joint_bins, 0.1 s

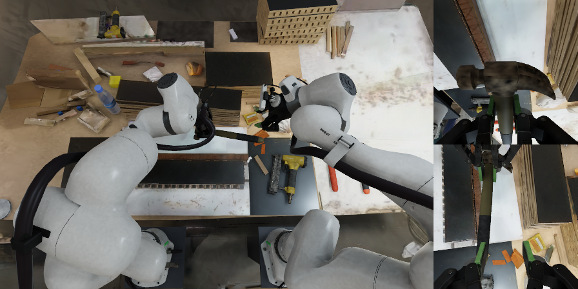R joints 63 -38 -56 -143 -1 133 -73, 457 -152 316, 12 53 -84, 99 -10 7, 54. L joints -19 -3 -2 -135 -29 131 -80, 445 26 219, -8 -37 -93, 98 -18 -1, 27. Camera 53 12 1137, 34 -1 -94, 0 -100 1

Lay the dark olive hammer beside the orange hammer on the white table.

132 130 126 128 130 131 126 152 127 129 125 130 128 131 121 0
